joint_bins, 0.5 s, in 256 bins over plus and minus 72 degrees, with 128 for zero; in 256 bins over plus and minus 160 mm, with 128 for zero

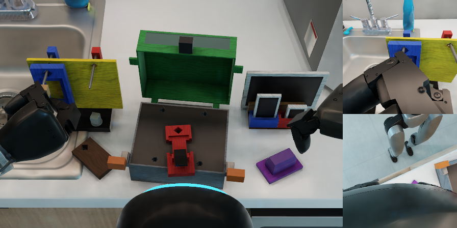R joints -61 -95 63 9 14 -49 20, 260 -199 150, -25 20 -95, 39 92 10, 54, tips -43 49 123, -42 111 117, -61 44 48. L joints -32 86 -55 -1 77 17 49, 359 233 136, 86 18 -47, 17 -98 -8, 15, tips 37 78 120, 38 98 115, 60 45 48. Camera -114 -2 757, 59 3 -81, 4 -100 -2

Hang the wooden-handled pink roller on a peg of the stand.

128 128 128 128 128 128 128 158 128 128 128 128 128 128 128 128 128 128 126 128 129 127 130 126 0 128 128 128 128 128 128 128 128 128
